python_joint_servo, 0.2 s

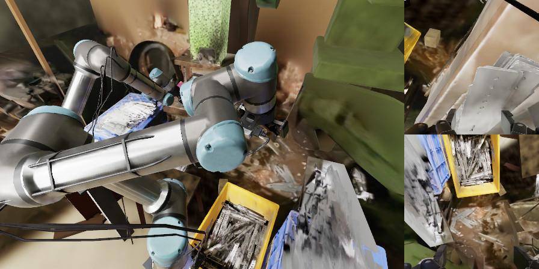R joints 44 -126 111 -95 -70 -42, 378 -371 413, 48 0 -88, 0 100 0, 87. L joints 89 -48 96 -172 -114 34, 763 308 37, 49 -42 -76, 67 74 3, 63. Camera -107 -520 831, 57 46 -68, 63 -78 0
right.servo_j([0.769, -2.199, 1.934, -1.665, -1.217, -0.740])
right.gripper.move(0.087)
left.servo_j([1.545, -0.830, 1.680, -3.002, -1.986, 0.596])
left.gripper.move(0.063)

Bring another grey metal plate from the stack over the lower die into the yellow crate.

right.gripper.move(0.088)
left.servo_j([1.546, -0.823, 1.677, -3.004, -1.988, 0.598])
